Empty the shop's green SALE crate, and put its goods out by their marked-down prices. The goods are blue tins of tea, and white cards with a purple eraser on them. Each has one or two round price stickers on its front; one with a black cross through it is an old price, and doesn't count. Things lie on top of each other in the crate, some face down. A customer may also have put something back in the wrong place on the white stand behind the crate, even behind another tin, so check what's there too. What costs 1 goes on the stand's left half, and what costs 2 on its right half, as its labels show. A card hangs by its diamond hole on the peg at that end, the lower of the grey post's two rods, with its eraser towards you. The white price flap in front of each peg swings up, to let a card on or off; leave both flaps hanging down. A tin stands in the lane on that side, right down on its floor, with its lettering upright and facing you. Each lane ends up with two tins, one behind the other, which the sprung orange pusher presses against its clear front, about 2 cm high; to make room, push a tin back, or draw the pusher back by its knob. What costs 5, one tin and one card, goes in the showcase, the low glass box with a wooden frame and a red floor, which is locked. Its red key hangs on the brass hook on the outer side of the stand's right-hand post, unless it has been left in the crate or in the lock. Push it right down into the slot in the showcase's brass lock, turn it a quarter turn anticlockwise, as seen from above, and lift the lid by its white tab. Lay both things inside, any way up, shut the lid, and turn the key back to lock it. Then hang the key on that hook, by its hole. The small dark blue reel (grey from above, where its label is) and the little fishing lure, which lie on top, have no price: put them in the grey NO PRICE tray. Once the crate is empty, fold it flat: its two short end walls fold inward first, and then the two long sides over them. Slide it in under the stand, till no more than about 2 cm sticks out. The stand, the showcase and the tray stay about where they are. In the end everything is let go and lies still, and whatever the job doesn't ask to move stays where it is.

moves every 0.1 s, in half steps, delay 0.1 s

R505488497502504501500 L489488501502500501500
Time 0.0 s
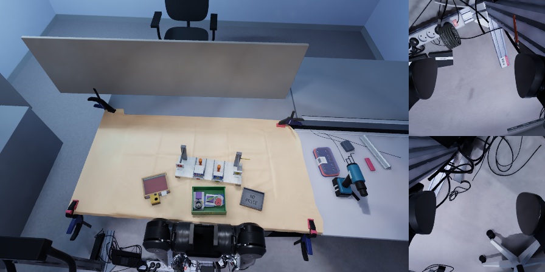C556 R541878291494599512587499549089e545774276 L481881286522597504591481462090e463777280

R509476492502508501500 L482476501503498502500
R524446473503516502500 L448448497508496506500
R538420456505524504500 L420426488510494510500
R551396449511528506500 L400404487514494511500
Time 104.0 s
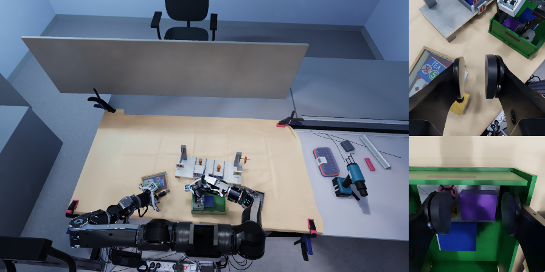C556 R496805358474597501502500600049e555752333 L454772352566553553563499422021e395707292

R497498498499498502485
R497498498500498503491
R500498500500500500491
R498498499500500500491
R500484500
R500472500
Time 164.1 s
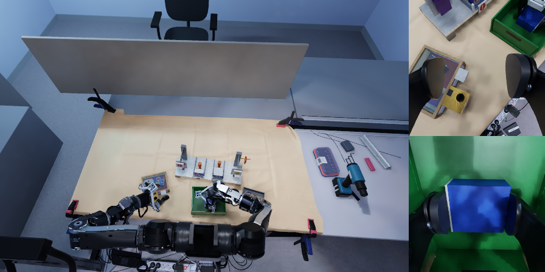C556 R511810350475597500503500600055e568755324 L454772352566553553563500422069e395709291

R502500501500500500491
R500486500 L515500497508502499500
R502474501 L529500495517502495500
R499442502 L573504482537506489500
R503418502 L608506474554510484500
R497398508500510513490 L643510458560516476500
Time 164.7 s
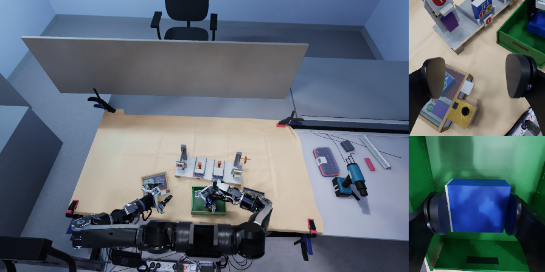C556 R510803349475597498502502600055e569753325 L460771352566539564563518424069e396715293

R494390511497518523490e540444527 L653510459567516474500
R496388512488530537490e557442512 L649512458562516473500e575680486
R496386517485540547490 L640512463557514474500e593666467
R498416516482546555490 L597510475537504479500
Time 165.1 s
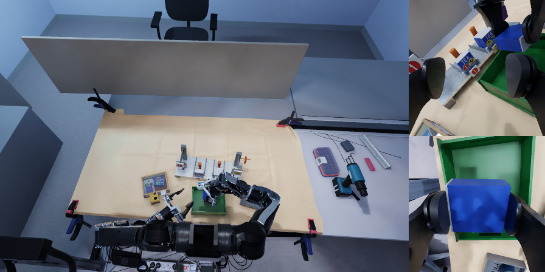C556 R508782349456590496516512598055e576745328 L487772346577497564557547433069e405742296

R494446511479548558490 L566508481522502485500
R497488500476544550490 L531498494512500492500
R498510496477538545490 L513500500e517518475
R499516494482526532490 L504498501e511512470
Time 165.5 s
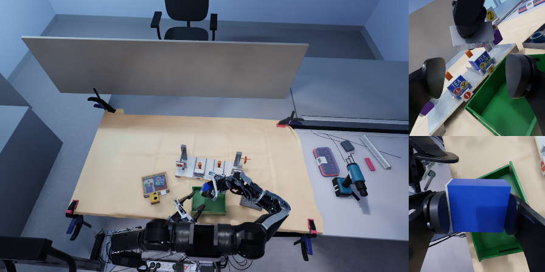C556 R505772352425566506536533587055e584746319 L498773343578482560560553439069e414756292

R502516494488518518490
R501506496494508511490
R501504496496504505490e496514486
Re495510491
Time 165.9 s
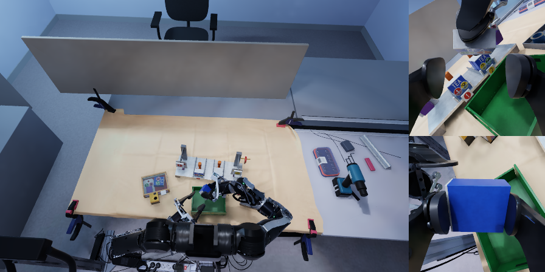C556 R504773351418557510540543581055e585750312 L498773343577481561560552440069e415757289

hold
hold
hold
hold
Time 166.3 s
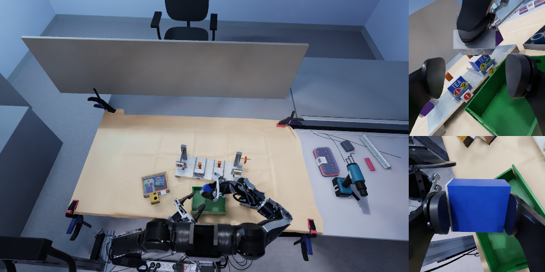C556 R505774351418556511541544580055e585751311 L498773343577481561560552440069e416757289

hold
hold
hold
L506496505502502501500
L511492509
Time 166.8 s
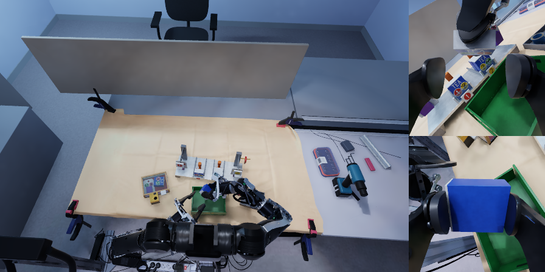C556 R505774351418556511541544580055e585751311 L498773343577481560560552439069e416758289

L522488520503502500500
L533484526504504501500
L534482527e528524507
L532484528e529524505
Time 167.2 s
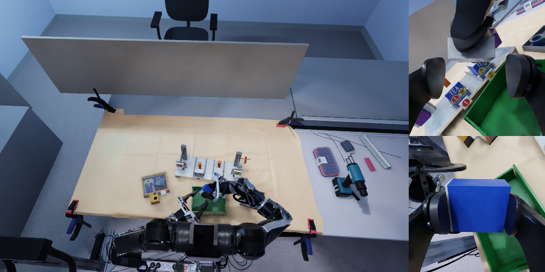C556 R505774351418556511541544580055e585751311 L503772346580482558557554438069e418760291

L521488519
L515496510498498499500
L507498508
L503496502
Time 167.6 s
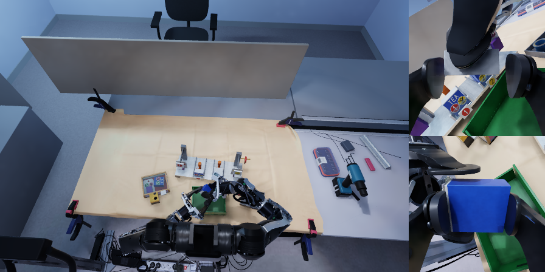C556 R505774351418556511541544580055e585751311 L507771349579482559558553439069e422763292

hold
hold
L502498501500500500473
L502498501500500500473
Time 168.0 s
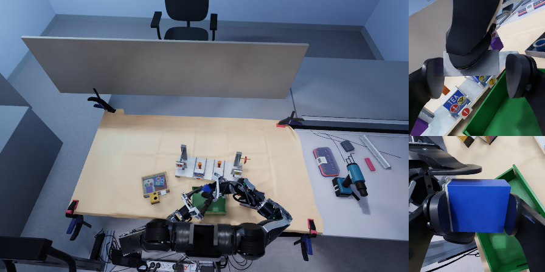C556 R505774351418556511541544580055e585751311 L507771349579482559558553439063e422763292

L500498500500502500485
L500498500500502500491
L500500500500500500491
L500498500500500500491
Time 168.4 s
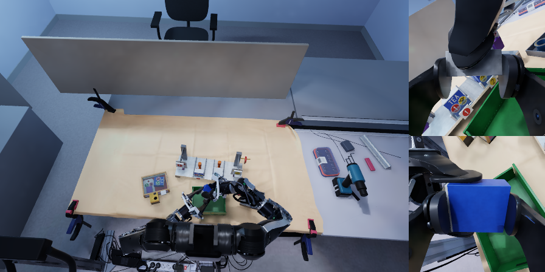C556 R505774351418557511541544580055e585751311 L507771350579482559558553439051e422763292

hold
hold
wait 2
R500500500500500500515
R502500501500500500515
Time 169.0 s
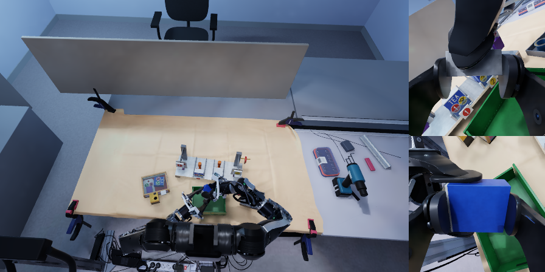C556 R505774351418557511541544580057e585751311 L507771350579482559558553439051e422763292

R502500501500500500511
hold
hold
hold
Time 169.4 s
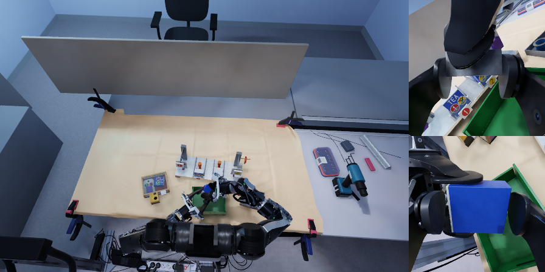C556 R505774351418556511541544580069e586751311 L507771350579483559558553438051e422763292

hold
R511492499 L499502502
R520486498 L497504500
R545476498 L492508501
R561466495502502497500 L486510504497498500490
R579482497512510492500e547470448 L486514514484488500490
